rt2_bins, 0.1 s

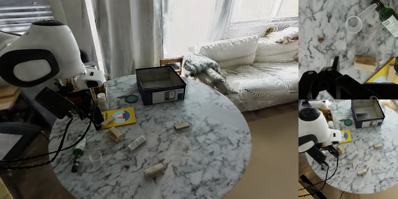R 445 -133 196, 6 0 -100, 1 100 1, 89. Camera 230 -571 602, 65 51 -57, 60 -80 -2

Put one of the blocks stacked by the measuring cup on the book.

0 134 130 124 128 129 126 0
